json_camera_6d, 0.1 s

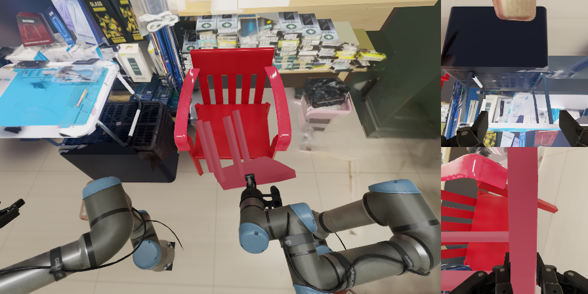R 126 133 799, 16 -32 93, 24 93 28, 31. L -715 182 692, 6 -48 88, -100 2 7, 88. Camera 1226, -6 -48 -88
{"right": {"position": [0.126, 0.133, 0.799], "rotation": [0.958, -0.179, -0.226, 0.239, 0.930, 0.280], "gripper": 0.031}, "left": {"position": [-0.715, 0.182, 0.692], "rotation": [0.051, 0.879, 0.474, -0.997, 0.017, 0.075], "gripper": 0.088}}

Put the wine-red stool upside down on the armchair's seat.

{"right": {"position": [0.093, 0.120, 0.823], "rotation": [0.964, 0.004, -0.266, 0.125, 0.876, 0.466], "gripper": 0.000}, "left": {"position": [-0.715, 0.182, 0.692], "rotation": [0.051, 0.879, 0.474, -0.997, 0.017, 0.075], "gripper": 0.088}}
